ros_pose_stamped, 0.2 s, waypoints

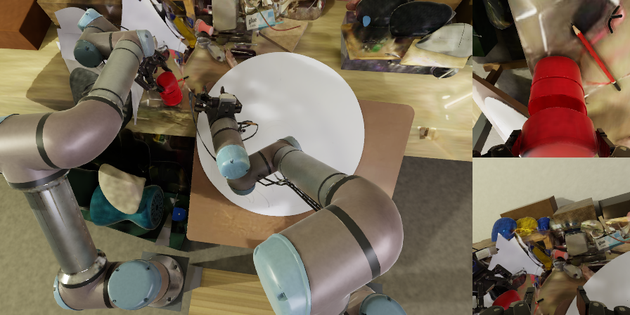R 568 183 248, 88 35 -33, 24 -91 -33, 50. L 683 401 112, -13 -61 -78, 99 -16 -4, 83. Camera 82 0 982, 35 11 -93, 13 -99 -7
right_pose: {position: {x: 0.5676, y: 0.1833, z: 0.2483}, orientation: {x: -0.815, y: -0.010, z: -0.541, w: 0.209}}
right_gripper: {position: 0.0500}
left_pose: {position: {x: 0.6826, y: 0.4012, z: 0.1122}, orientation: {x: 0.713, y: 0.618, z: -0.262, w: 0.201}}
left_gripper: {position: 0.0828}

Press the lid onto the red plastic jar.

right_pose: {position: {x: 0.5676, y: 0.1832, z: 0.2482}, orientation: {x: -0.814, y: -0.010, z: -0.541, w: 0.209}}
right_gripper: {position: 0.0496}
left_pose: {position: {x: 0.6835, y: 0.4086, z: 0.1090}, orientation: {x: 0.726, y: 0.608, z: -0.245, w: 0.209}}
left_gripper: {position: 0.0422}
